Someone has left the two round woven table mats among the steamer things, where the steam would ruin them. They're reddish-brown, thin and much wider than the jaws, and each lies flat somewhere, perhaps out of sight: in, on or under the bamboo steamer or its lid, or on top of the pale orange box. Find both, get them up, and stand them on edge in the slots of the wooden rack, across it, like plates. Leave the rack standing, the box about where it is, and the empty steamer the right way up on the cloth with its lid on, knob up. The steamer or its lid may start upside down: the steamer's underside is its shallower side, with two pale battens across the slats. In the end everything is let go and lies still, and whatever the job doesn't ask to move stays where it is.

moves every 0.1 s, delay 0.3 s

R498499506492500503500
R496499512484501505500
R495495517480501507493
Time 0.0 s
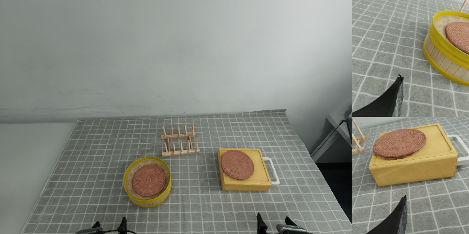C546 R581694304504539592599511491100 L430696303501542591598482507100

R494492520480501508493
R494492521480502508491
R493495521478502509495
R491497527477504510490
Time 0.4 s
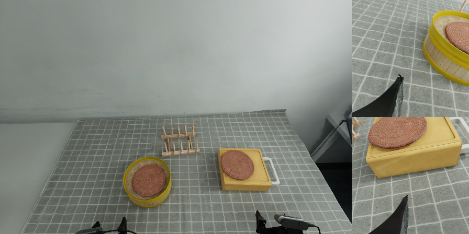C546 R580694307502556583598514489095 L430696303501542591598482507100

R488497533478506511491
R488497538481509512485
R489497540483510511489
R492498531487508508495
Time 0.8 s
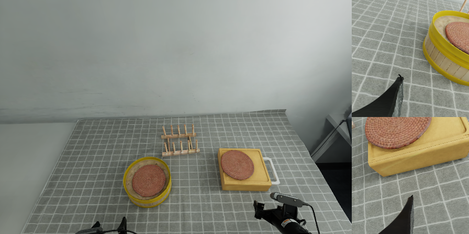C546 R577692315497574567596520482084 L430696303501542591598482507100

R491499531488509507489
R489501533488510508489
R489499533489510508494
R489500535490511507487
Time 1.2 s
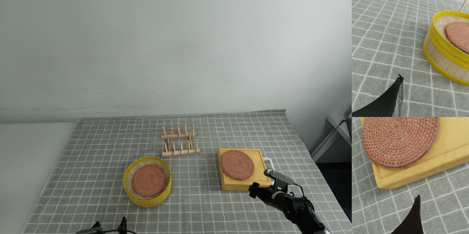C546 R574691327494585553591526468069 L430696303501542591598482507100

R488501537490512507488
R488502536491513507494
R489503537492513507487
R489503537492514507487
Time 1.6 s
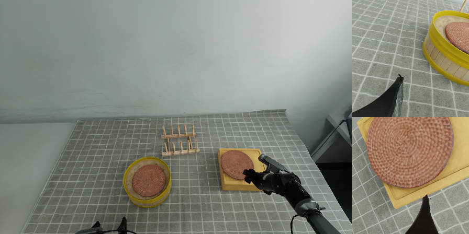C546 R570691339493590544584529454052 L430696303501542591598482507100

R489503537492513507493
R488504538492514507487
R488506538493514507488
R487506538493514507494
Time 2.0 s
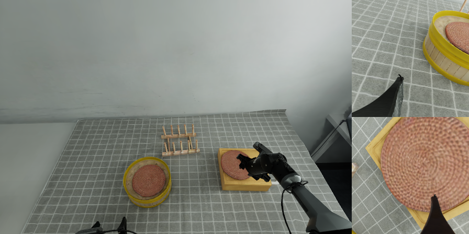C546 R567691353492592537573531439037 L430696303501542591598482507100

R487507538494515507486
R487508538494515507487
R487508535495514506493
R491506524496510504500
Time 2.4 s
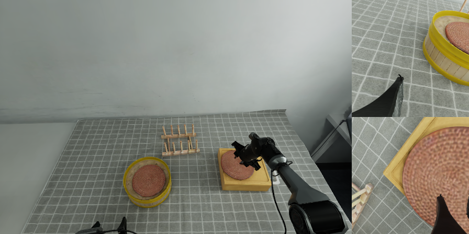C546 R563693367491594533560532427022 L430696303501542591598482507100

R492506519497509504487
R493506518497508504487
R493506518497507503500
R494505514497506503500
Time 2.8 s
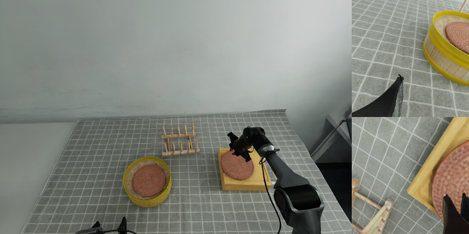C546 R560695378490595531547532418007 L430696303501542591598482507100

R494504511498505503500
R495503508498504502500
R496503507498503502500
R496503507498503502500
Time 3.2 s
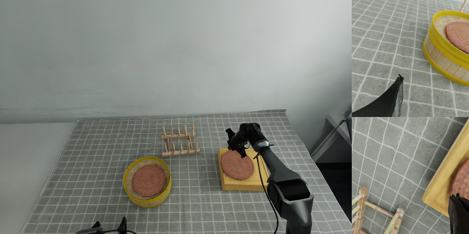C546 R558696384490595530539532414000 L430696303501542591598482507100

R496504507498503502500
R496504506499503502500
R497503503
R498502501
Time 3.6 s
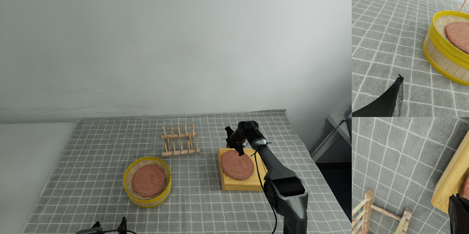C546 R557697387489595530535532412000 L430696303501542591598482507100

R498501500
R498501500
R498501500
R498501500
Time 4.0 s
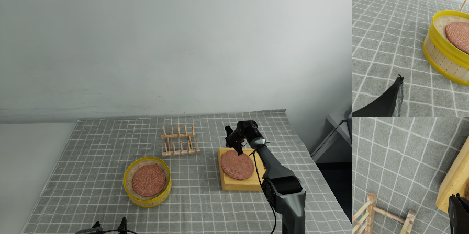C546 R557698389489595530533532411000 L430696303501542591598482507100

R498501499
hold
hold
hold
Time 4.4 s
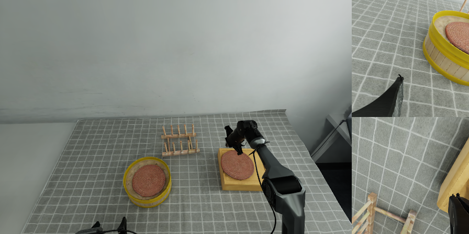C546 R557698389488595530532532411000 L430696303501542591598482507100

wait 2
R499508502
R498516503
R498521503
R499522503
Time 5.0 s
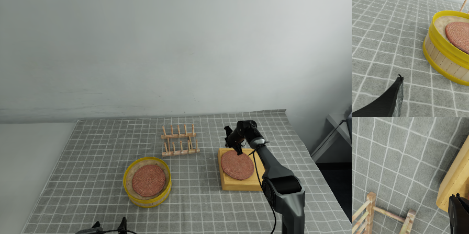C546 R556698389488595530532532411000 L430696303501542591598482507100

R500515502
R500508502
R503503493
R507502484
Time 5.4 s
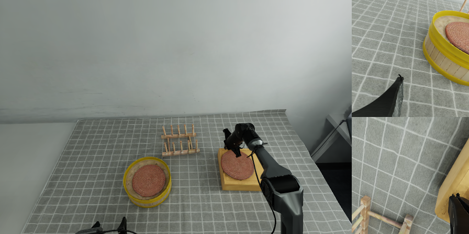C546 R556704389488595529532531411000 L430696303501542591598482507100

R510502476
R512502472
R513503472
R514502472
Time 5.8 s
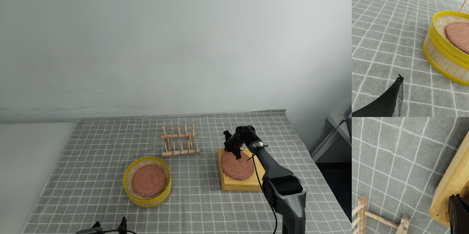C546 R556705387488595530532532411000 L430696303501542591598482507100

R515502472
R515502472
R512502481
R509502490
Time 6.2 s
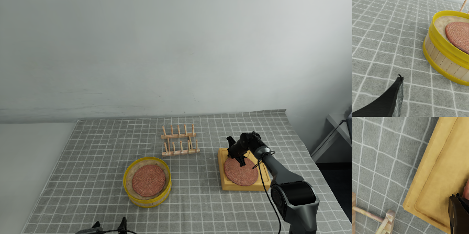C546 R559705377488595530533532411000 L430696303501542591598482507100

R506487495500500499514
R505473496501501499505
R507467484505502499505
R509466473509504499500
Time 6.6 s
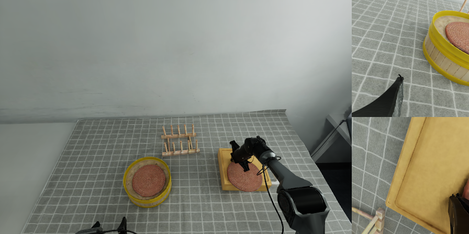C546 R561705372487595530533532411002 L430696303501542591598482507100

R511472468511504498505
R512477467514505498511
R511479466516504499510
R510480467517504499505
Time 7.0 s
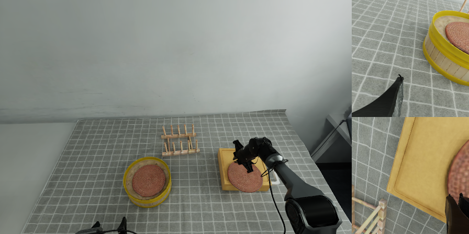C546 R562696365488594533530535411007 L430696303501542591598482507100

R510481467519504500510
R510483465522504501510
R508487475518503500505
R508490476519503501511
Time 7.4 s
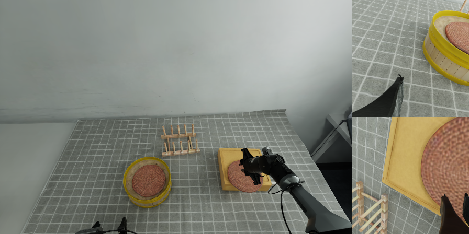C546 R565690353490588547525548416019 L430696303501542591598482507100

R509491474521504502511
R510497470524504504519
R510502473525504504514
R506502483519503503507
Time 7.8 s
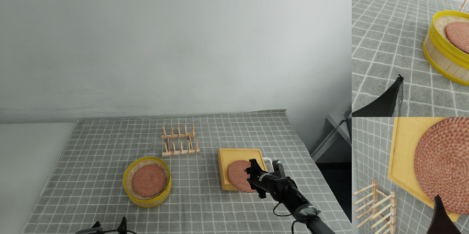C546 R567686342492577563520563425034 L430696303501542591598482507100

R504506493513502503521
R503508498508502502520
R503511499506502502510
R503512499505502502500
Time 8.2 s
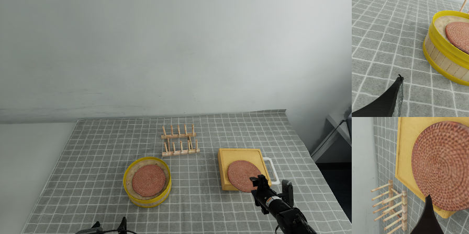C546 R570689333492562578512578439054 L430696303501542591598482507100

R503511500504502501500
R503509500504502501500
R503509500503502500500
R503509500502502500500
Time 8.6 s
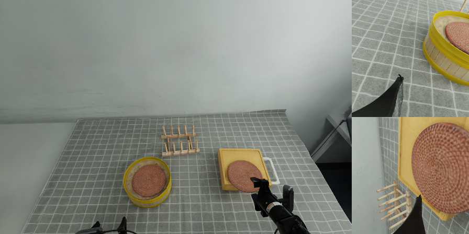C546 R571691333491557581509582443069 L430696303501542591598482507100

R503509499502501500500
R503507499
R502504500
R501502500
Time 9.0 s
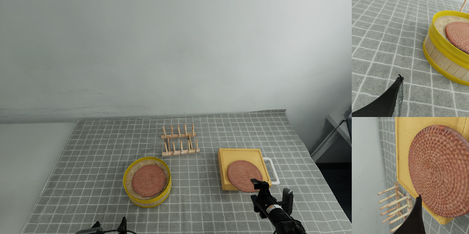C546 R571694332492555583505583445069 L430696303501542591598482507100

hold
hold
hold
hold
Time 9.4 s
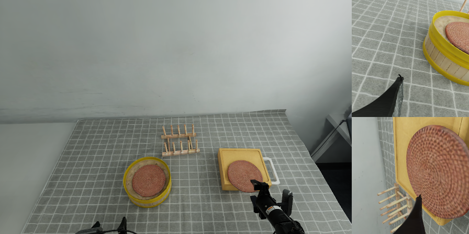C546 R571695332491555583504584445069 L430696303501542591598482507100

hold
hold
hold
hold
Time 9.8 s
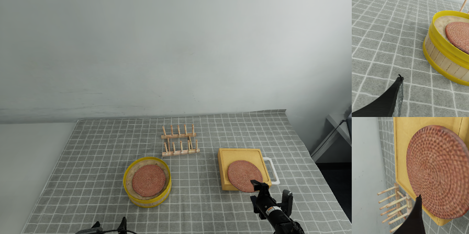C546 R571696332491554584505584446069 L430696303501542591598482507100

R498508513
R496515526
R496511525
R496505525503501501500
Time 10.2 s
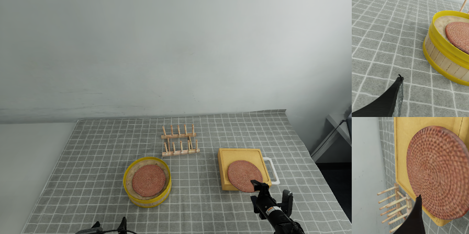C546 R572696332492554583506584446069 L430696303501542591598482507100

R497505525503501501500
R497496518505500502491
R497484509507500502491
R498478501509500502480
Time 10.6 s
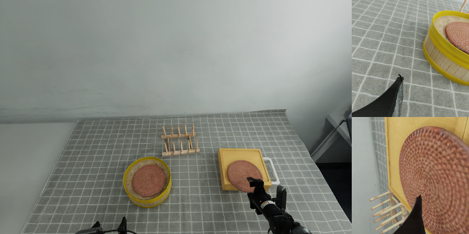C546 R571703339492557582506582444069 L430696303501542591598482507100

R498476498509500501484
R499477497509500501472
R499479497510500502479
R498480500510500502473
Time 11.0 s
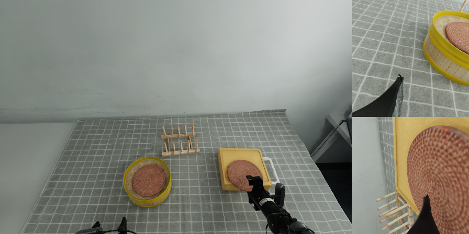C546 R571701342492552585505585448050 L430696303501542591598482507100

R498479502510500502482
R498483503507500502483
R498489501505499501490
R498496499501500501493
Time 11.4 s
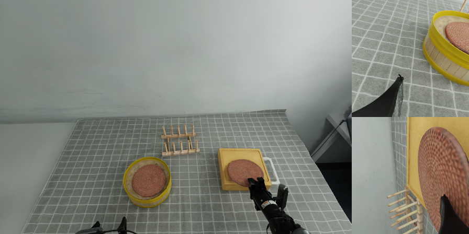C546 R571696341492544589504590456014 L430696303501542591598482507100

R497499498499499501494
R498499498499499501494
R493481502499497498494
R486463507499493494494
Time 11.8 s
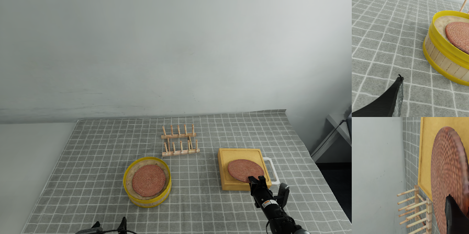C546 R571692342492539592504592461007 L430696303501542591598482507100

R478461515499489489494
R472466521500485486494
R469474523500484483494
R468478524499483482494
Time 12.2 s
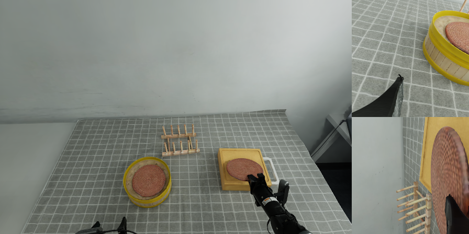C546 R569687343489542590509591459007 L430696303501542591598482507100

R466482525499483480494
R467483525499484481494
R466483525500484480494
R466483525500485480494
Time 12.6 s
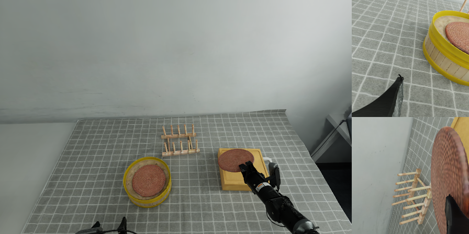C546 R559679350481546587532587462007 L430696303501542591598482507100

R465484526501485479494
R466484526501486479494
R467485526501487479494
R467485526501486479494
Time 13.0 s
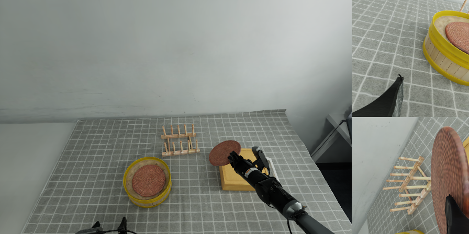C546 R548674358475552582556576469007 L430696303501542591598482507100

R466486526502486479494
R465487526502486478494
R464488526502488479494
R465488526503488478494
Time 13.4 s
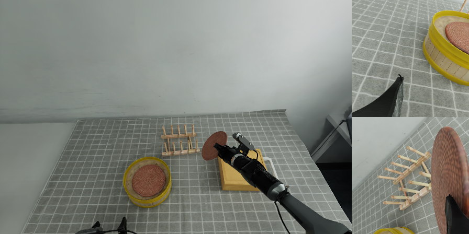C546 R537671367475558578577561479007 L430696303501542591598482507100

R476491518503492485494
R476491518503492485494
R473490521504492483494
R476491518503493486494
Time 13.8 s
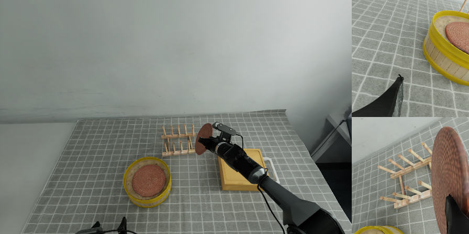C546 R526668376478562575591542492007 L430696303501542591598482507100

R475491518504493485494
R474491519504494485494
R475491519505494485494
R478492516504495487494
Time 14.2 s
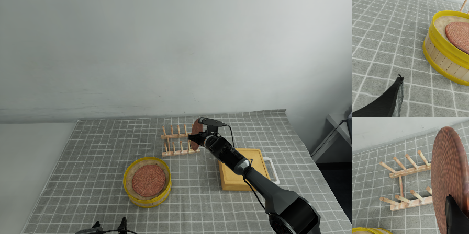C546 R518667382482564575596527500007 L430696303501542591598482507100

R482493514504496490494
R485493512504497492494
R488493510504498494494
R490493508503498495494
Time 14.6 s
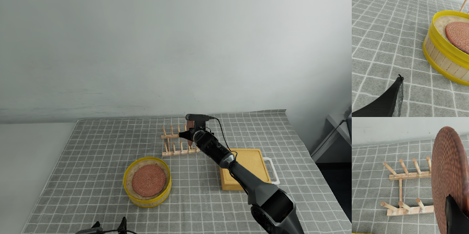C546 R510667388487564576599512507007 L430696303501542591598482507100

R491492506503499496494
R492492505503499496494
R492492505503499496494
R492493505503499496494
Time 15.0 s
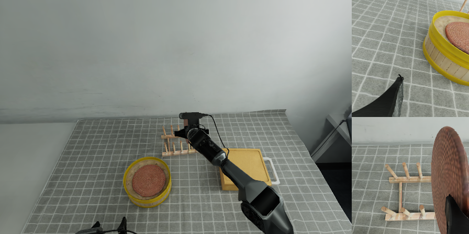C546 R506667391489563577599505510007 L430696303501542591598482507100

R494493504503499497494
R496493502502499498494
R498493501
R499492501
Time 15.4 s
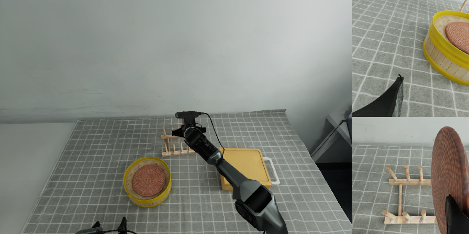C546 R504667393491563577599500511007 L430696303501542591598482507100

R498493500
R498493500
R499494500
R499496500
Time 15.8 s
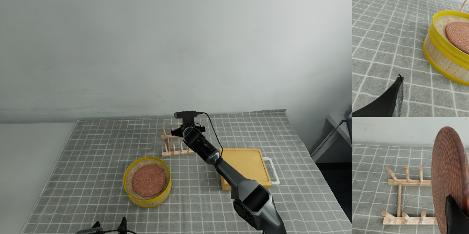C546 R503667394492563577599499512007 L430696303501542591598482507100

hold
hold
hold
hold
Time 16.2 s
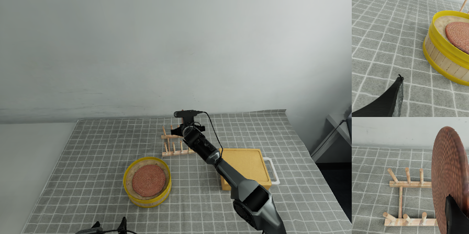C546 R503666394491562578599499512007 L430696303501542591598482507100

R499505502504501502494 L501499504492500499500
R498511504508501503494 L503497508484500498500
R496522509506501504494 L504493511479500498500
R495527514503500504494 L505489514479501497500
R497517510501500504494 L505493509485501497500
R498525512498500503494 L506495511485500496492
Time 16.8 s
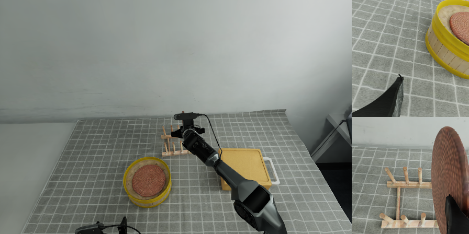C546 R503670394493559580599498511007 L430697303501552585598483509100

R501533516496500503494 L507495515484500495492
R502532517495500503494 L507494516485500495495
R501535517494500504494 L509492521484500493493
R499536516495500504494 L511493525482500492494
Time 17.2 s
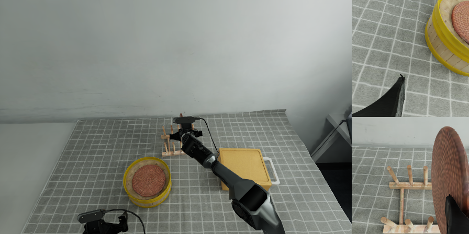C546 R501677397491559581599500512007 L431694307503568574598483512095

R499526512496500504494 L509494521485500493500
R499523508498500503494 L511495525485500492493
R499520504 L513496530482500490493
R500512503 L516497536480500487490
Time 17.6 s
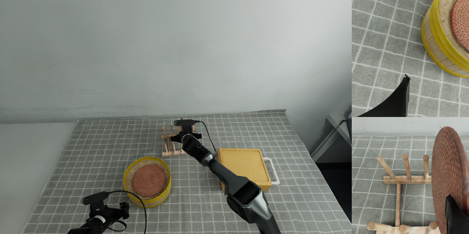C546 R502688401490563577599502511007 L433692313507578562597479516087

R501508503 L517499539480500485493
R502504502500500502514 L518503539480501484490
R502501502500501502514 L519505539481502483492
R502501502500501501510 L514504526487502487500
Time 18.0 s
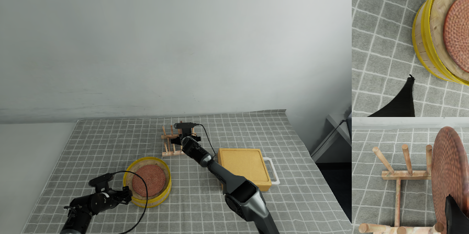C546 R501695403489564576599503511007 L437691324516589543594473522077

R503501502 L514506525488502487493
R502501502 L515509529487502485493
R502501502 L512507524489502488500
R502487495502500500500 L508504513494502492500
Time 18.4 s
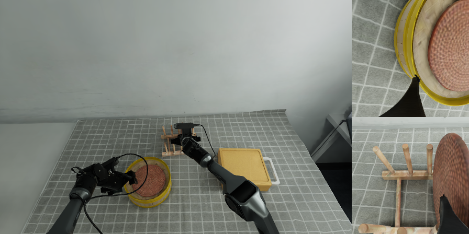C546 R501696403489564576599504512019 L442692335529592527589464528068

R502473489505500499500 L505500503497502496500
R501468487506499498500 L504498500499501497500
R499459483507500500500 L503498500
R495457479506500501500 L503498501
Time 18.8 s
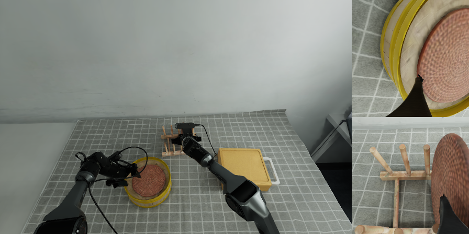C546 R502695403490564576599503510019 L444695343539591516585458532062

R495464480504501502500 L502499501
R495480480498504506500
R496496480492507511500
R495507480487510515507
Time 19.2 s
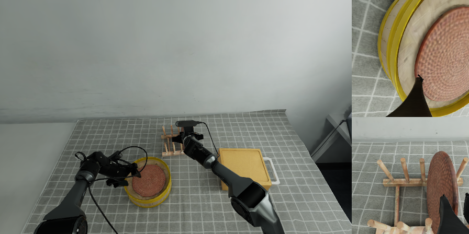C546 R503683399490558581599503510019 L445695343541590516584456532062

R493510479484511517507
R492509478484511517507
R490508478484510517500
R490509478484510517500
